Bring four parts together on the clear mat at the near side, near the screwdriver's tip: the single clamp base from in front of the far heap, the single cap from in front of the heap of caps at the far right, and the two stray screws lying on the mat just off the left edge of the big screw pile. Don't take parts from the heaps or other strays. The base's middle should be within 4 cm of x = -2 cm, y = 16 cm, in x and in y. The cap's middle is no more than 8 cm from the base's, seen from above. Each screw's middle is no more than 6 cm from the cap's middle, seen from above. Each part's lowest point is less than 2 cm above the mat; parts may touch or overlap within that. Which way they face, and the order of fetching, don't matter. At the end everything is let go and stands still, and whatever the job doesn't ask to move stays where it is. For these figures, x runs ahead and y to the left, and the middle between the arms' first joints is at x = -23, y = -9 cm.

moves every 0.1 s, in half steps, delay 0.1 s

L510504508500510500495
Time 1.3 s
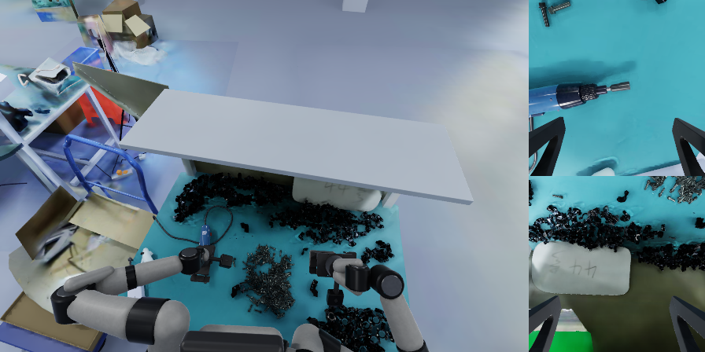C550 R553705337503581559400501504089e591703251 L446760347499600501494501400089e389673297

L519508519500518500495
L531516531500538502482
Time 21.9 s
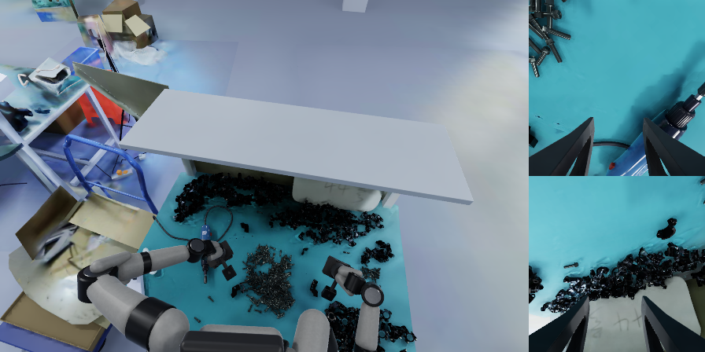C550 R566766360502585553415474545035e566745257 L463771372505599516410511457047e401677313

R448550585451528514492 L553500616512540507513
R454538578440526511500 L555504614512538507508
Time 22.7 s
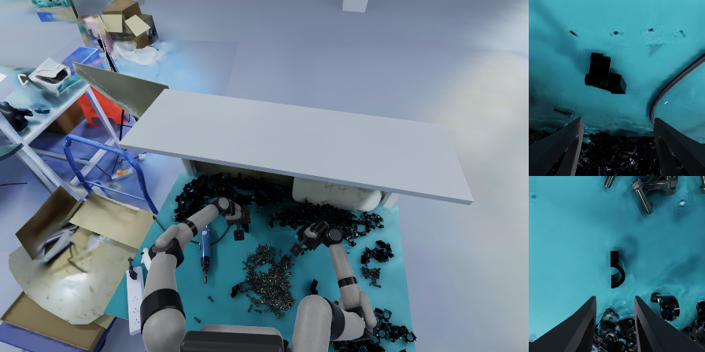C550 R549782381500600499430501571031e574726296 L479777413505596527400507493058e435692334

L518530497
R510492508 L502514498
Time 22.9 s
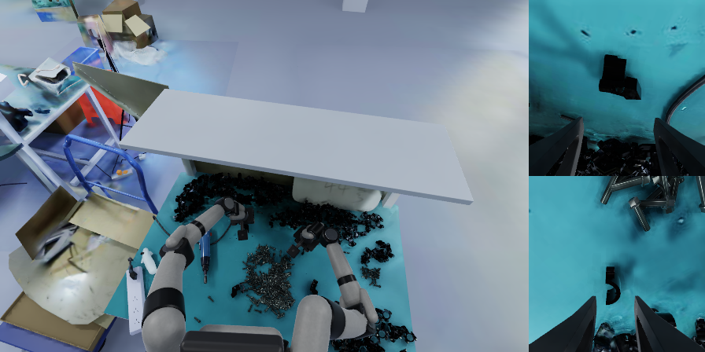C550 R550782381501600499430501571031e575725296 L480781412506596526401507493058e438693334

R502496504
L496496504
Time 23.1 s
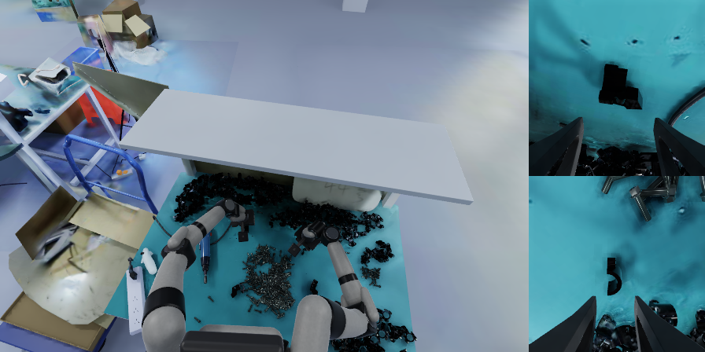C550 R550782382501600500430501571031e575724297 L480781412505596526401507493058e438694334

L496496504
L498496504
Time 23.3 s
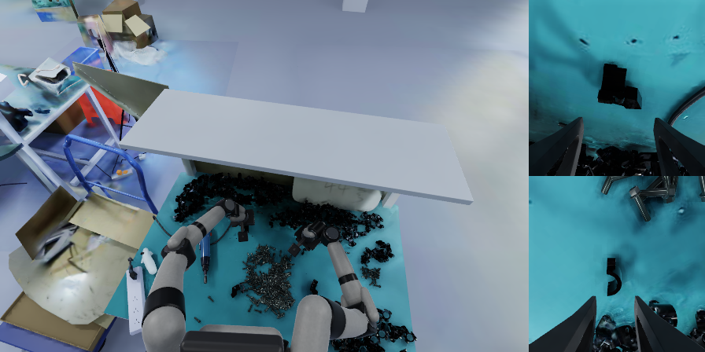C550 R550782382500600500430500571031e575724297 L480781412505596526401507493058e438694334

L500496502
L500496502
L500496502
hold
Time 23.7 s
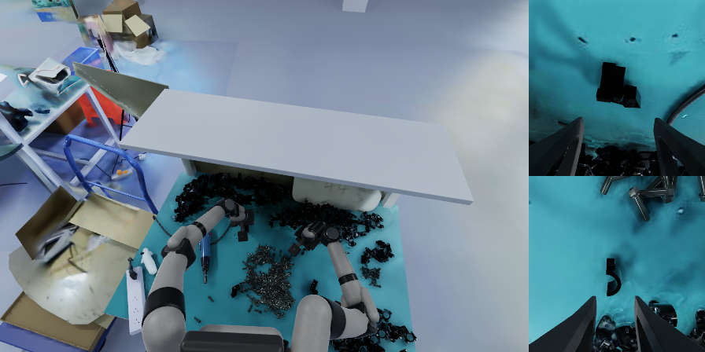C550 R550782382500600500430500571031e575724296 L480780412505596526401507493058e438694334

hold
hold
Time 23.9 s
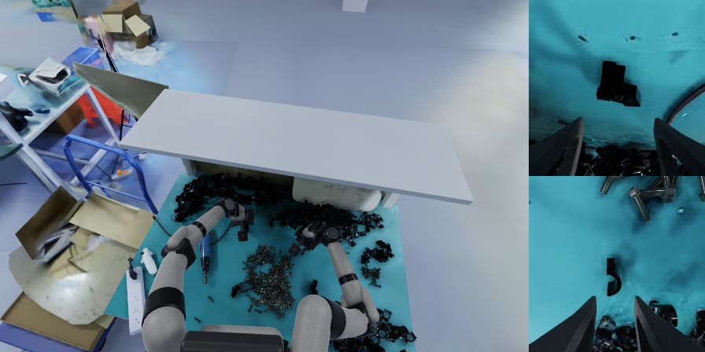C550 R550782382500600500430500571031e575724296 L480780412505596526401507493058e438693334

hold
R502516500 L502514502500494498500
R504530502 L502530504500488496500
R504538500e504484508 L504538502500486496500
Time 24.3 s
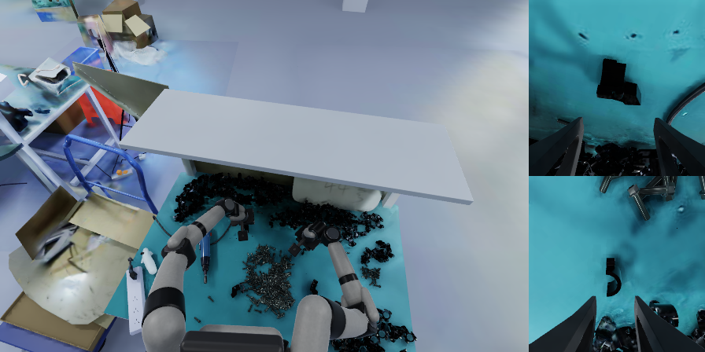C550 R551784382500600500431500572031e575724297 L480781414506596527401509490058e439694334

R496536498e506480510 L504544494498488496500
R500526498 L504536494498492498500
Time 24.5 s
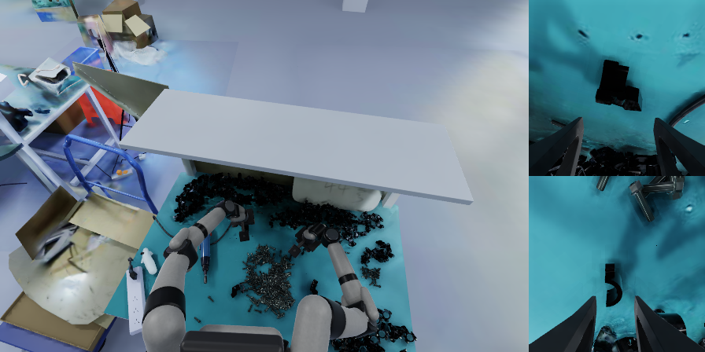C550 R549789381498600499430499571031e576723298 L480786413505596527402510485058e440697334

R510518506 L502530498
R502518502 L504524498
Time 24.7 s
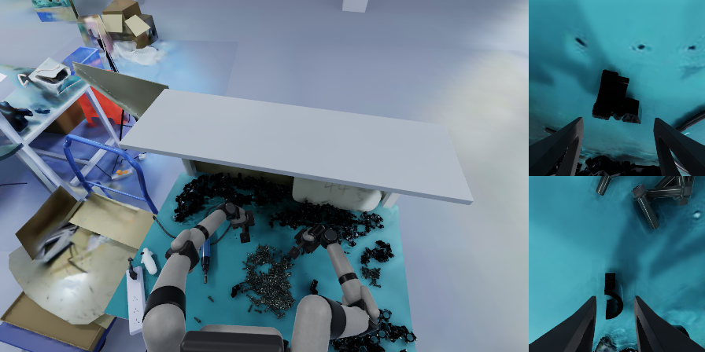C550 R551790382499600500431500572031e576723298 L480787414505596527402509484058e441698334

R498518500e502486508 L504524496
R492514498e504480510 L504518496
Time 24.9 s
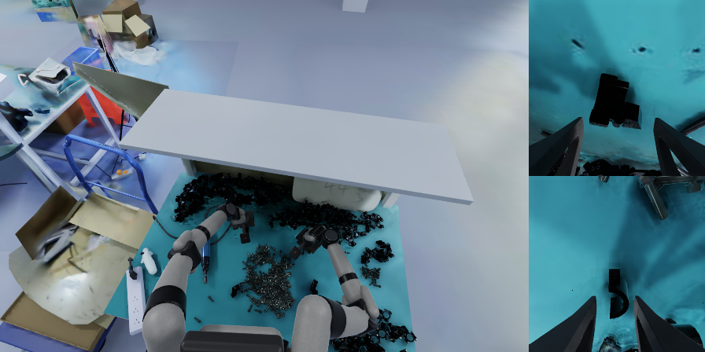C550 R550791382499600500431499572031e576722298 L480789414505596528402510484058e442698334

R498508498 L502514494
R506500504502500498470 L504510494498500498460
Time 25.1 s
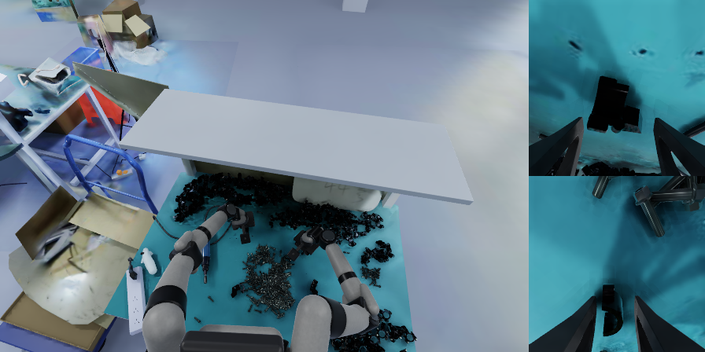C550 R550793382499600500430500572024e576720299 L480789414505596527402510484052e443699334

R502500502502498498470 L504508496498500498460
R500502498500498498483 L502508494498500500460
